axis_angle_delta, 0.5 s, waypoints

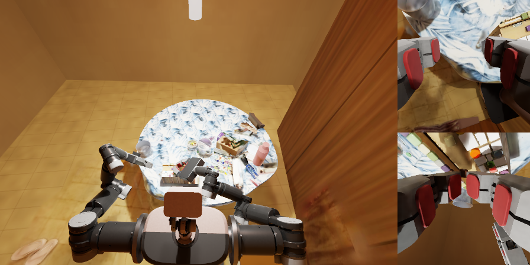R 472 114 147, 47 53 -71, -82 56 -12, 13. L 466 323 186, 35 -12 -93, -35 -94 -1, 79. Camera -126 -46 1246, 63 1 -77, 2 -100 0

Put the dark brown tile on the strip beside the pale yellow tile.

right position: 0.0 0.0 -0.6; rotation: 0.15 0.58 -0.80 0.6; gripper: 1.2
left position: 0.0 0.0 0.0; gripper: 7.9
